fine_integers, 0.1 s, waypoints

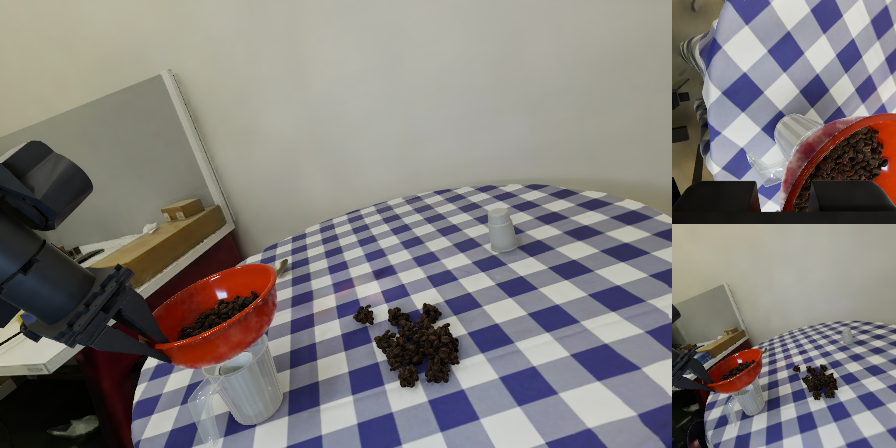R 306 -21 150, 38 -2 -92, 92 -5 38, 7. Camera 140 -404 339, 76 57 -31, 49 -82 -30
30619,-2111,14957,20548,19462,3886,670

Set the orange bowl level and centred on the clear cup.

30702,-2013,13473,20552,19626,3823,0
